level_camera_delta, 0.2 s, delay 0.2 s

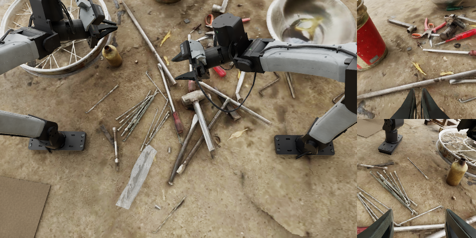R -10 590 343, -91 39 -10, -18 -18 97, 57. L -222 576 493, 80 40 44, 39 21 -90, 9. Camera 767, -1 96 29, 100 1 0

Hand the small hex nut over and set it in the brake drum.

R476518522493516493470 L493495497500500499513
